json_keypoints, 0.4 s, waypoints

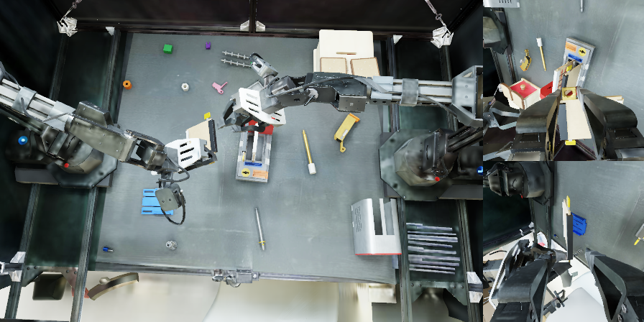R 11 48 257, -13 75 -65, 7 -64 -76, 39. L -58 89 220, 8 -61 -79, -12 78 -62, 18. Camera -277 1 1035, 26 2 -97, 4 -100 -1
{"right": {"points": [26.5, -41.9, 334.9, 8.9, 67.4, 279.9, 12.8, 29.3, 234.8]}, "left": {"points": [-68.1, 162.0, 314.0, -60.4, 103.4, 207.8, -55.9, 73.8, 231.3]}}

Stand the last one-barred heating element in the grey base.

{"right": {"points": [28.8, -39.3, 321.4, 10.7, 71.7, 270.2, 15.3, 35.3, 223.8]}, "left": {"points": [-67.5, 160.5, 323.8, -59.8, 91.9, 225.1, -57.4, 76.7, 237.9]}}
